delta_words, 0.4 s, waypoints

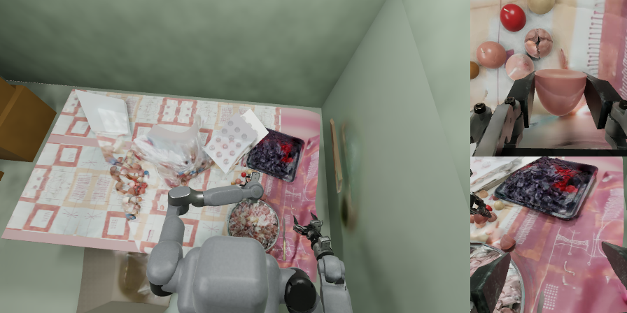R 365 1181 205, -12 58 81, 98 -3 17, 88. L 129 1362 418, 5 92 39, 99 1 -16, 42. Camera 1435, 2 91 41, 100 -2 0

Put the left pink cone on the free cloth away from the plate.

R right 0 L left 102 up 72 near 79 cw 10 close 42
